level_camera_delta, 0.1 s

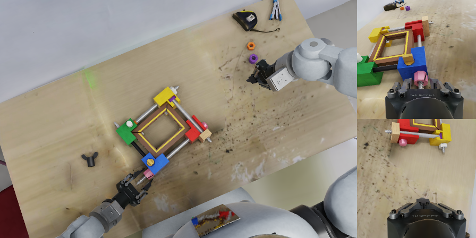R 224 1100 373, -36 92 15, -55 -34 76, 0. L -105 1213 79, 51 63 59, 65 18 -74, 42. Camera 1239, 0 98 22, 100 0 0

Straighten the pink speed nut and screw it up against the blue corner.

R500500500 L499501500497500498501
